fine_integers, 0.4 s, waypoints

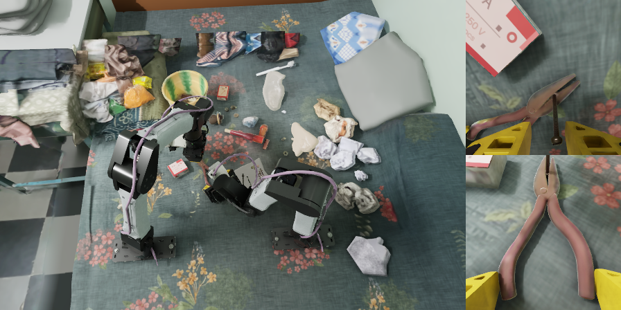R 221 16 13, 64 45 -62, 59 -81 2, 70. L 312 80 60, -3 3 -100, 98 -17 -3, 25. Camera -169 -22 981, 45 -3 -89, -7 -100 -1
22090,1613,1300,-24917,-8192,-12057,7003,31238,8027,6048,-23755,-19940,90,2476

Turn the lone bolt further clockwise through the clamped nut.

22078,1613,1298,-24902,-8190,-12065,6944,31685,7969,6538,-23728,-20389,93,2566
